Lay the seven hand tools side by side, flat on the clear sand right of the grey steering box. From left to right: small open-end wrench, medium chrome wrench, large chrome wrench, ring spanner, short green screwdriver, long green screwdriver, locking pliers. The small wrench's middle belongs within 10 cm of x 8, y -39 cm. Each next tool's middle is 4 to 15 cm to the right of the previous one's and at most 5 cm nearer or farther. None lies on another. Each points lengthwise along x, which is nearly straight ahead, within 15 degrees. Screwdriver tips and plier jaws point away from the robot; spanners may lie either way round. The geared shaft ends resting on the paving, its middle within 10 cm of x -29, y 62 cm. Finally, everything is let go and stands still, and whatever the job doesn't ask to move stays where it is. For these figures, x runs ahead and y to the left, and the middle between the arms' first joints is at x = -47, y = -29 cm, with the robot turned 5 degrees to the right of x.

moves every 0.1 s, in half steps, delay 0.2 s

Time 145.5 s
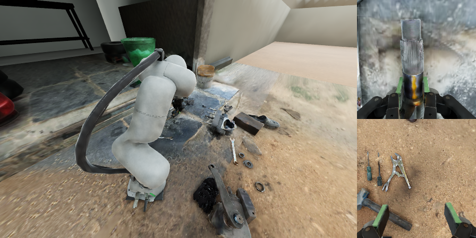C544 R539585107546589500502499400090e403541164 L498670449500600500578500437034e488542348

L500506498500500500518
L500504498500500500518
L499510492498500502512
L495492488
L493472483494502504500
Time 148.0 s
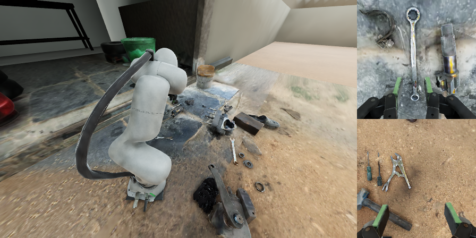C544 R539585107546589500502499400090e403541164 L483649468502600503564501423041e480544353

L502568500492500503500
L502566502494500504500
L502562502494500504500
L502556502494500504500
L502552500494500504500
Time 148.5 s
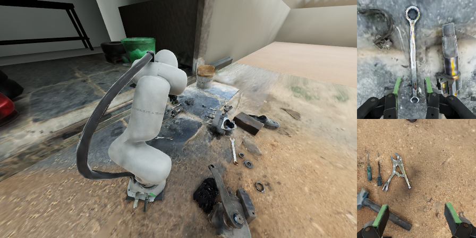C544 R539585107546589500502499400090e403541164 L483651468502600503564501423041e480545354

L502550500494500504500
L502550500494500504500
L500546500494500504500
L500536500496500504500
L500520502
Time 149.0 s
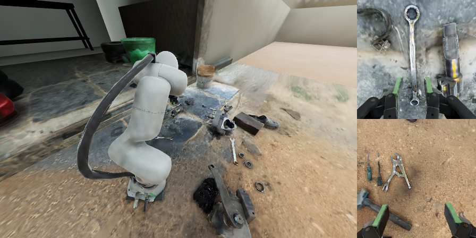C544 R539585107546589500502499400090e403541164 L483656468501600501563500423041e480547355

L500504502
L500494500
L498490498
L498492494
L499496492
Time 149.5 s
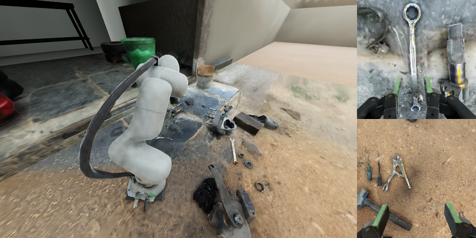C544 R539585107546589500502499400090e403541164 L484658469500600501563500422041e481549357

L501496490
L501496490
L501496490
L501496490
L501498490
L501500490
L501500490
L501500492
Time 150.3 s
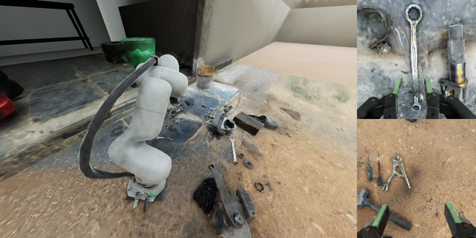C544 R539585107546589500502499400090e403541164 L483658469500600501564500423041e481549357

L500500496
hold
hold
hold
hold
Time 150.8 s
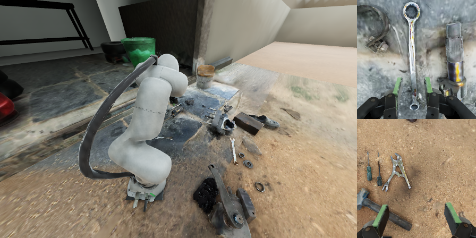C544 R539585107546589500502499400090e403541164 L484658468501600500564499423041e481549357

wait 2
L498510500
L498520500
L498536502
L500548504
L499552510
L499552516
L498546520
L498540522
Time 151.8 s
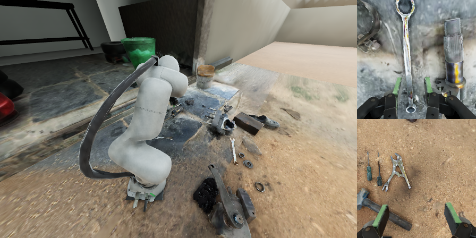C544 R539585107546589500502499400090e403541164 L484664465500600497563498423041e482550357

L498532522506500498500
L498528522506498498500
L498526522506498498500
L500526524506498496500
L500524524506500496500
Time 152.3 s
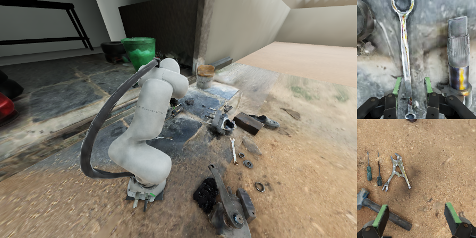C544 R539585107546589500502499400090e403541164 L483667465499600497563498423041e482552359

L500524524506500496500
L500524524506500496495
L500526524506500496495
L500528524506500496489
L500528524506500496494
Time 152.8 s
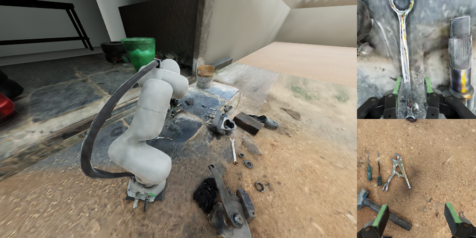C544 R539585107546589500502499400090e403541164 L483669465499600497563498423037e482552359

L500526526506500496489
L500526524506500496494
L502524522506500496490
L504524520504500496494
L505522518504500496490
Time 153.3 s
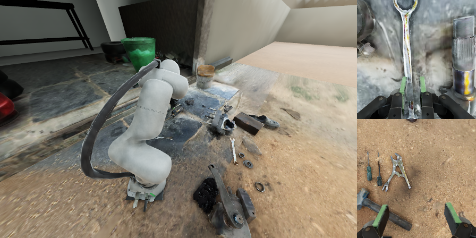C544 R539585107546589500502499400090e403541164 L483669466499600498564499423021e482552359

L505522516504500496494
L505522516504500496483
L507522515502500496487
L507522513502500496489
L507522513
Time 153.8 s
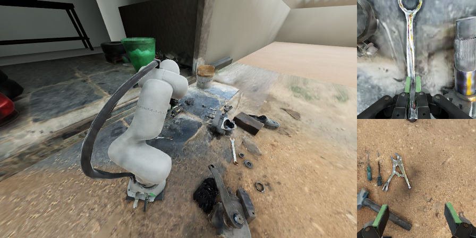C544 R539585107546589500502499400090e403541164 L483669467499600499564500423001e482553359

L507520513
L507520511
L507520511
L507520511
L507520511
L507520511
L507520511
L507478511
L507436511
L517400493
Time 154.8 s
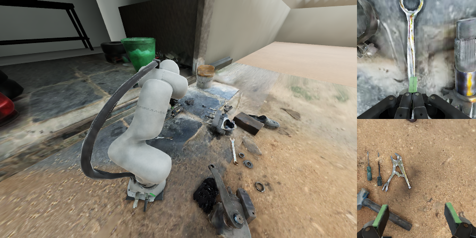C544 R539585107546589500502499400090e403541164 L483669467500600499564499423000e481552359

L524370472
L519390465
L507424466
L494462469
L486486477498500506500
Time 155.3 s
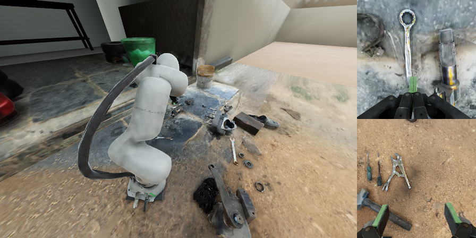C544 R539585107546589500502499400090e403541164 L488654467503600501564499423000e481547355

L483494481498500506500
L485492487498500506500
L489488489
L493486493
L496488494
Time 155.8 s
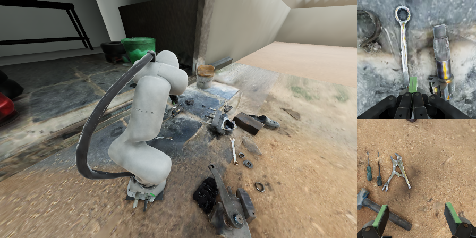C544 R539585107546589500502499400090e403541164 L487654464501600500564499423000e481544353

L498494496
hold
hold
L500504502
L502504504
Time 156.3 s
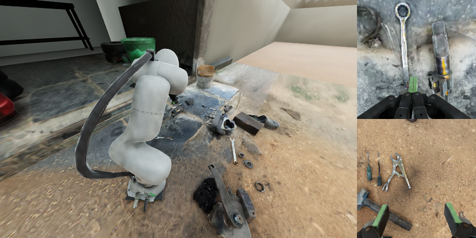C544 R539585107546589500502499400090e403541164 L486652463501600499564499423000e481543352

L502502504
L502502504
L502502504
L502502504
L502502504
L502502504
L500502504
L500502504
L500502504
L500502504
L500502504
L500502504
L502500504
L502500504
L500500504
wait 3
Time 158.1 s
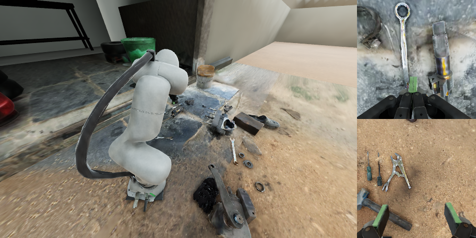C544 R539585107546589500502499400090e403541164 L486652464500600500564499423000e481544353

hold
L489518517500500500540
L479538532500500500540
L479562534500500500539
L486580529500500498530
L498580522502502498520
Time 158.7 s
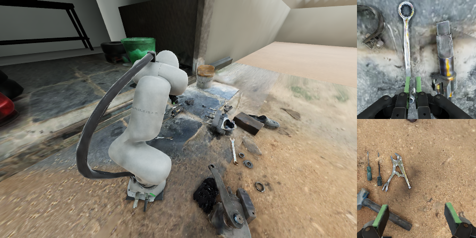C544 R539585107546589500502499400090e403541164 L483657466499600499565500424026e481547355

L507570519504504496511
L511552517504504494500
L511540515504504494500
L509528515505502492500
L507522513505502492500
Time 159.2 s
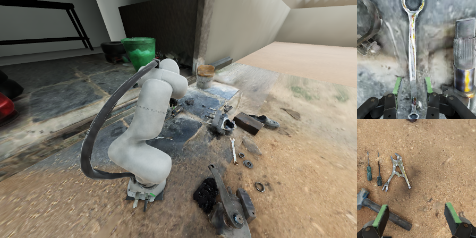C544 R539585107546589500502499400090e403541164 L482669467497600497565500424042e481553360

L507518513505502492500
L507516511506504494500
L509514511506504494500
L509514509504504494500
L507512507504504494500
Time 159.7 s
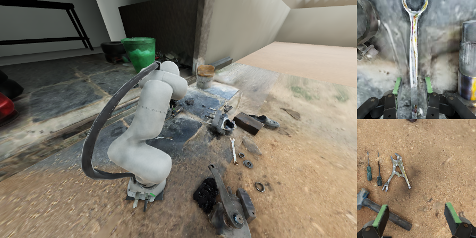C544 R539585107546589500502499400090e403541164 L482672468498600498565500424042e481555361

L507512509504504494500
L507514509504504494494
L507516509504504494494
L507518507504504494490
L510520503502504494494
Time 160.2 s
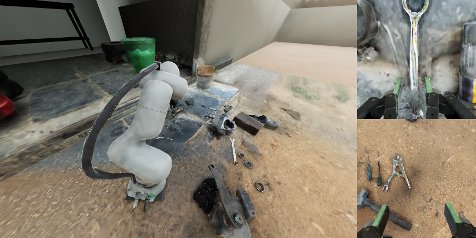C544 R539585107546589500502499400090e403541164 L482672468498600498565500424036e482555361

L510520503502504494490
L510522501502504494494
L510522499502504494490
L512520499502504494494
L512520497500504494490
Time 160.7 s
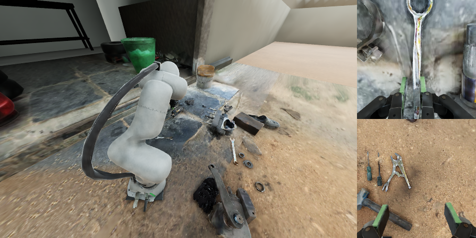C544 R539585107546589500502499400090e403541164 L482672469498600499565501424021e481555361

L512520495500504494494
L512520495500504494482
L512520495500504494486
L512520495500504494486
L512520495500504494487
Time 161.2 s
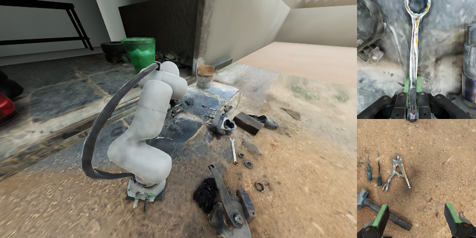C544 R539585107546589500502499400090e403541164 L482671469498600500565501424013e481555361

L512520495500504494490
L512520495500502494490
L512520495
L512520495
L512520495
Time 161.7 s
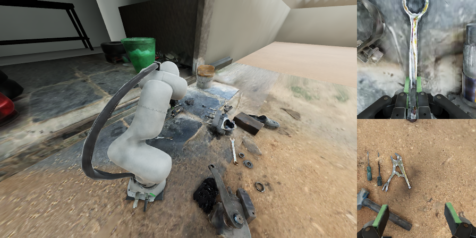C544 R539585107546589500502499400090e403541164 L482671469498600500564501423013e481554361

L512478495
L512436495
L522398478
L531364458
L527382458
L515416457
L501454462
L493480467
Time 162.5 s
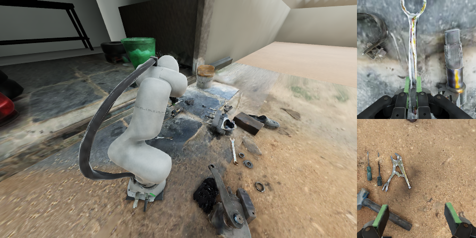C544 R539585107546589500502499400090e403541164 L487656468502600501563499422013e480549357

L492488473
L494484477
L495480484
L497480488
L499486492
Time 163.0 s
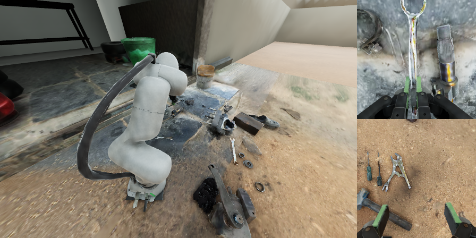C544 R539585107546589500502499400090e403541164 L487656465501600499564499423013e480546355

L498494496
hold
L500504502
L500506504
L500504506
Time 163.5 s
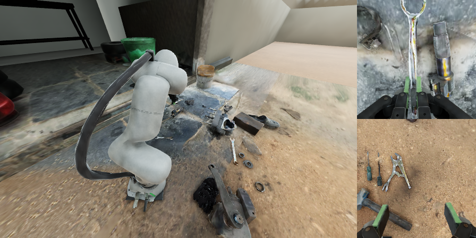C544 R539585107546589500502499400090e403541164 L486654463501600500564499423013e480544353

L500504506
L500504506
L500504506
L500502506
L500502506
L500502506
L500502506
L501502508
L501500508
L501500508
L500500506
hold
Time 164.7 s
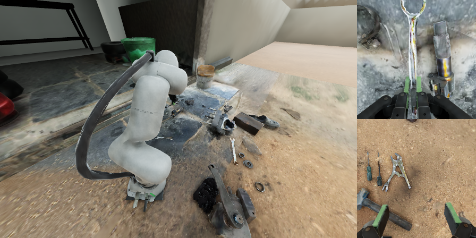C544 R539585107546589500502499400090e403541164 L486654464500600500564499423013e480544353

hold
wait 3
L516484477500502500490
L530470456
L543456435500504500490
L553450412
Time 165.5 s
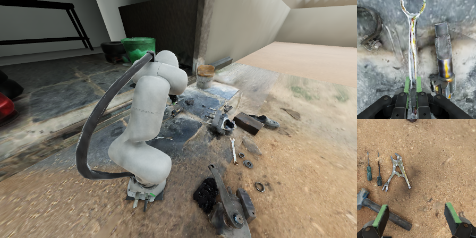C544 R539585107546589500502499400090e403541164 L487654464500600500563500423013e480543352

L554450396500506498490
L551454390
L547462387500506498490
L547470389
L549476390502506498490
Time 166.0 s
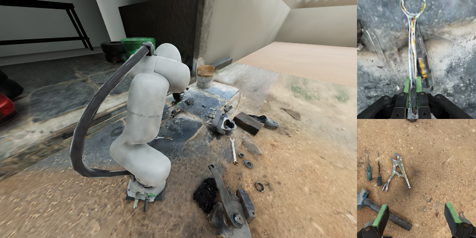C544 R539585107546589500502499400090e403541164 L498646452499600499561500420013e481536343

L553480390502506498490
L555482390502506498490
L555482392502506496490
L555482392502506496490
L553484394504506496490
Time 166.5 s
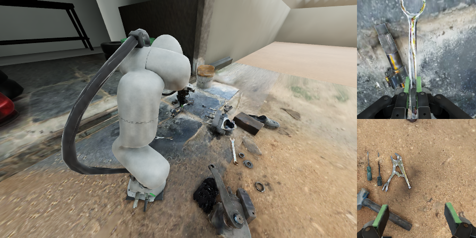C544 R539585107546589500502499400090e403541164 L509643435499600498557499418013e480528332

L553484394504506496490
L553484394504506496490
L553484394502506496490
L553484394502506496490
L552486396504506496490
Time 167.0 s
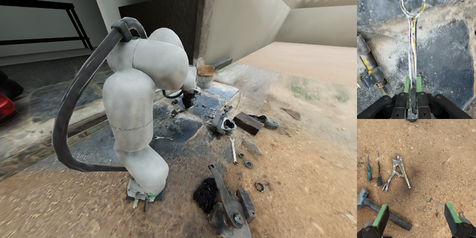C544 R539585107546589500502499400090e403541164 L520641420499600498554499416013e477524323

L552488396504506496490
L550488398504506496490
L550488398504506496490
L550488400504506496490
L550488400504506496490
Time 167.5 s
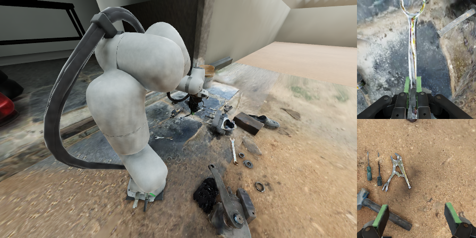C544 R539585107546589500502499400090e403541164 L530640406499600498552499414013e475521316

L548490400504506496490
L548490402504506496490
L548490402504506496490
L548490403502506496490
L548490403502506496490
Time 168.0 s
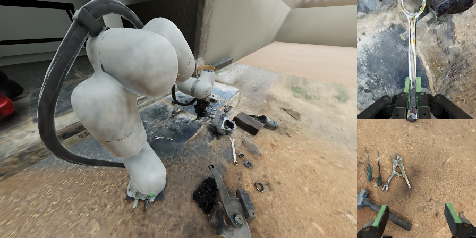C544 R539585107546589500502499400090e403541164 L542638388499600498548499412013e473519309

L548492403502506496490
L536494421502506498490
L536494421502506498490
L537494419502506498490
L541492411502506498490
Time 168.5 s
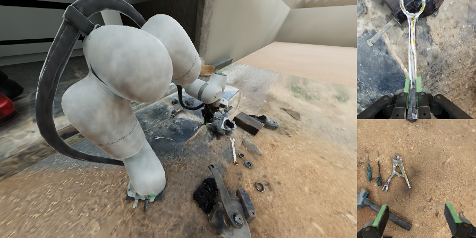C544 R539585107546589500502499400090e403541164 L552637375499600499545499410013e472518305

L532492420
L533492418
L535492416502504496490
L539492411502506498490
L530494422
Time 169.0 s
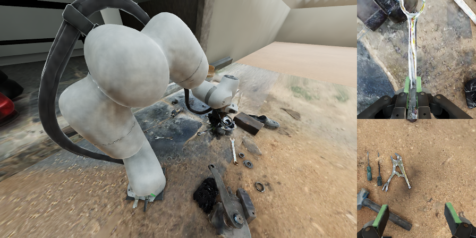C544 R539585107546589500502499400090e403541164 L561637362499600500542500409013e473518303

L533494418500504498490
L535494418500504498490
L539492413500504498490
L534492424
L538492423498504498490
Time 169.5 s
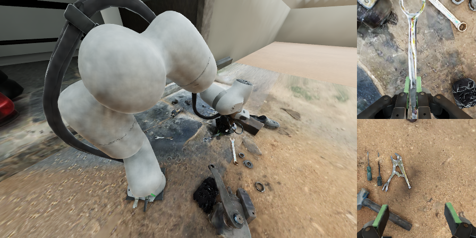C544 R539585107546589500502499400090e403541164 L569637348499600500539501408013e473518301

L540492421498504498490
L547494413498506498490
L540496423
L542498421
L543500419496504500490
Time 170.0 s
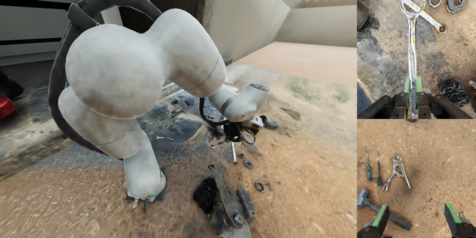C544 R539585107546589500502499400090e403541164 L577635335500600501535501406013e475518299

L547502411
L540502423
L541502419496504500490
L541502417
L543502409496504502490
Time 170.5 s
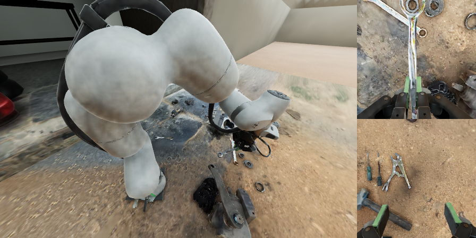C544 R539585107546589500502499400090e403541164 L584635324501600501533501406013e478519298

L536502421
L535504418498504502490
L535504416498504502490
L535504409498506502490
L530504422
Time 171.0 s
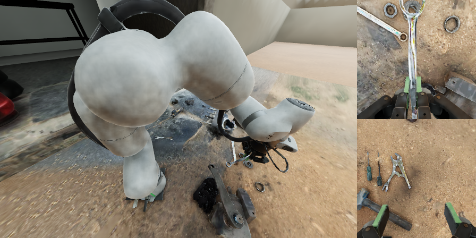C544 R539585107546589500502499400090e403541164 L591636309501600500530500405013e482520298

L528504422500506504490
L528506420500506504490
L531506412502506504490
L526506426
L524508422
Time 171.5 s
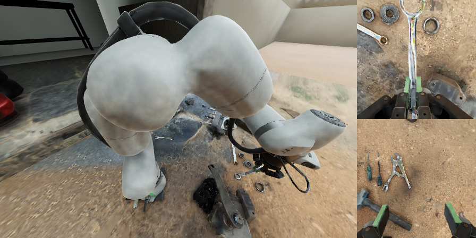C544 R539585107546589500502499400090e403541164 L597637295502600500527499404013e487521297

L523508418500504504490
L523510412500506504490
L522510403500506504490
L520512399502506502490
L518514399502506502490
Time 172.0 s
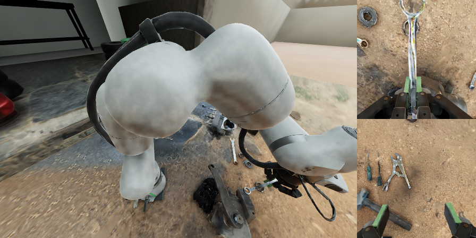C544 R539585107546589500502499400090e403541164 L603638277501600499524499403013e494524295

L512516399502506502490
L510518400500506504490
L508518402500506504490
L502520402502506502490
L496522401502506502490
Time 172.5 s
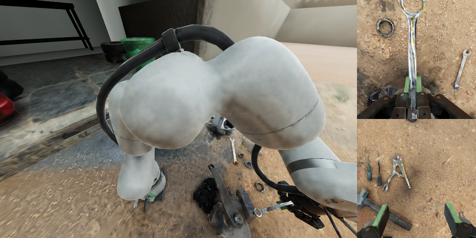C544 R539585107546589500502499400090e403541164 L605641259501600499520499402013e500527292

L492524401502506502490
L484526402500506502490
L480528404500506502490
L477528406500508500490
L473530406500508500490
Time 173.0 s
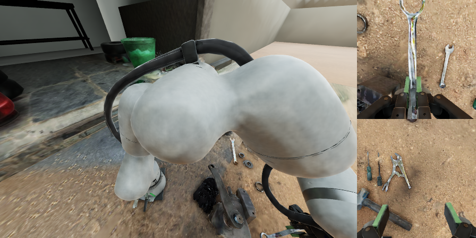C544 R539585107546589500502499400090e403541164 L603646242500600500516500401013e504530288

L471532405500506498490
L471534405500506498490
L469536405498506498490
L469538405498506498490
L471540407498506496490
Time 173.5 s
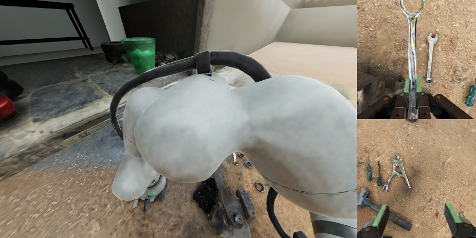C544 R539585107546589500502499400090e403541164 L596652226499600501512501401013e507533283

L471542407498504496490
L471544407
L469546407498504498490
L471552409e518528455
L473556412e520532453
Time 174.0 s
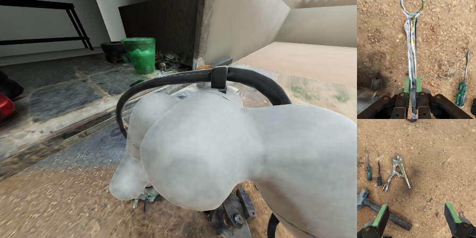C544 R539585107546589500502499400090e403541164 L591659212499600501510501401013e510536278

L475560416
L482564428
L489564443
L493558457
L497550466
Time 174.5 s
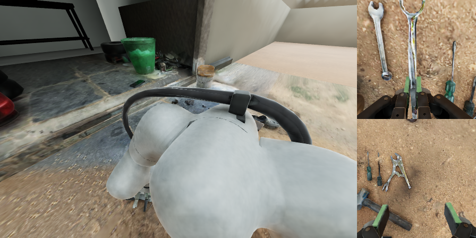C544 R539585107546589500502499400090e403541164 L584671198498600501509501400013e515542270

L498540470
L500524476
L502520480
L503518486
L503518488
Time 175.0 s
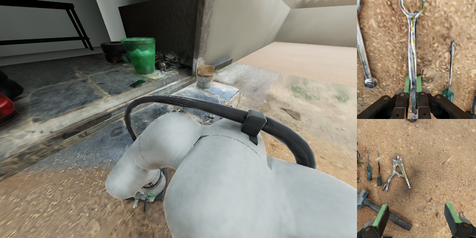C544 R539585107546589500502499400090e403541164 L584678195498600501510501400013e518547267

L501520488
L499516488
L499516488
L499518488
L499512488
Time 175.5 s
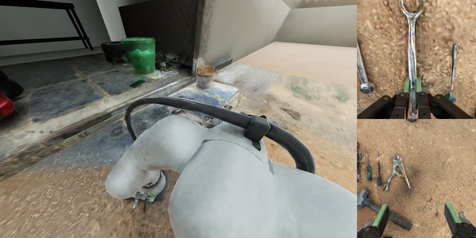C544 R539585107546589500502499400090e403541164 L584681195498600501510501400013e519548267

L499508488
L499506488
L499506488
L499506488
L499504488
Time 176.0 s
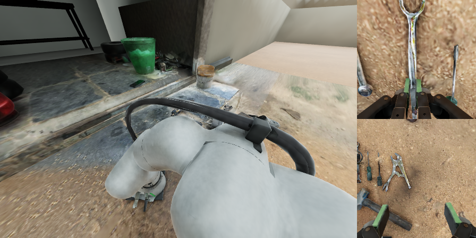C544 R539585107546589500502499400090e403541164 L584682195498600501510501400013e519549266

L497504492
L498502496
hold
hold
hold
